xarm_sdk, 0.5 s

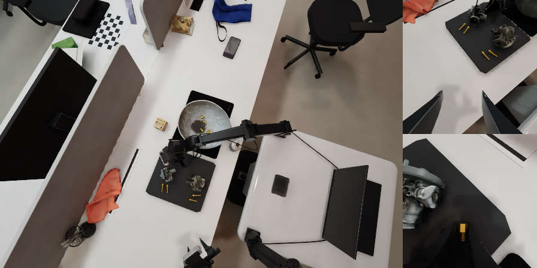R 550 64 28, 43 47 -77, 73 -68 -1, 21. L 286 377 168, 54 -39 -74, -58 -81 0, 59. Camera 378 61 967, 6 -19 -98, -94 -34 1
right.set_servo_cartesian([550.2, 64.3, 27.7, -179.3, -39.8, 46.4])
right.set_gripper_position(206)
left.set_servo_cartesian([286.3, 377.1, 168.3, -179.9, -41.9, -35.7])
left.set_gripper_position(575)

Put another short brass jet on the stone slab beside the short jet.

right.set_servo_cartesian([553.6, 67.1, 34.5, -180.1, -41.3, 47.0])
right.set_gripper_position(201)
left.set_servo_cartesian([286.4, 377.2, 168.5, -179.9, -41.9, -35.6])
left.set_gripper_position(583)
